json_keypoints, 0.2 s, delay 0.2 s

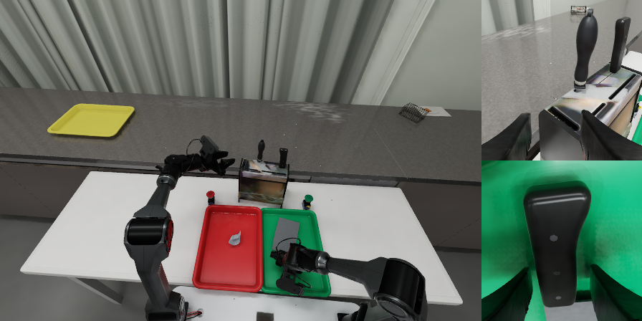R 189 -96 23, 26 -6 -96, 29 96 2, 44. L 482 153 284, 61 -74 -31, -78 -63 -3, 41. Camera -120 74 894, 69 3 -72, 6 -100 1
{"right": {"points": [157.6, -88.1, 138.8, 179.9, -126.4, 22.7, 198.6, -65.2, 23.8]}, "left": {"points": [409.8, 241.3, 320.4, 458.8, 134.0, 282.9, 506.1, 172.2, 284.7]}}

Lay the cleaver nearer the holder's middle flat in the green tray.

{"right": {"points": [153.2, -86.7, 157.6, 174.0, -127.5, 42.2, 193.2, -66.2, 41.9]}, "left": {"points": [409.9, 241.4, 320.4, 458.1, 133.6, 282.9, 506.6, 172.5, 284.7]}}
